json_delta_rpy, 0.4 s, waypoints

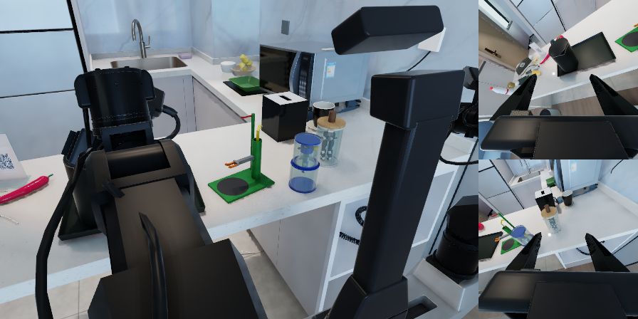R 189 -348 262, 95 -14 -27, -20 -96 -21, 80. L 186 346 302, 93 10 -36, -10 -85 -51, 101. Camera -278 333 533, 80 -34 -49, -39 -92 0

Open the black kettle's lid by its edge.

{"right": {"position": {"x": 93.9, "y": 53.8, "z": 35.1}, "rotation": {"roll": -0.8, "pitch": 7.1, "yaw": -4.9}, "grip": 0.62}, "left": {"position": {"x": 132.1, "y": 21.3, "z": 11.1}, "rotation": {"roll": 19.9, "pitch": 24.8, "yaw": -3.8}}}
